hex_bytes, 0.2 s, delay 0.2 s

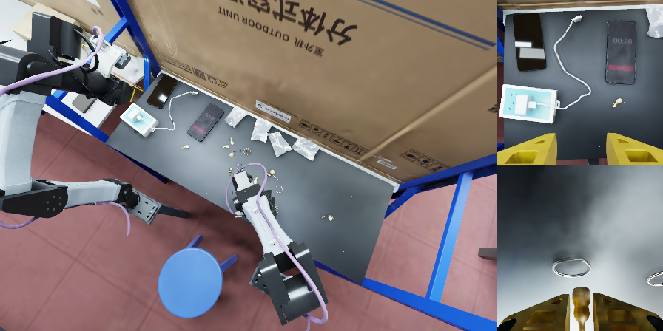R 94 811 78, 47 88 4, -5 -1 100, 10. L -330 525 366, 25 87 43, 86 0 -50, 26. Camera 847, 1 96 28, 100 -1 0

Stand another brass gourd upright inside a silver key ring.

8007F98007F0801805EE5800800800800800800B89
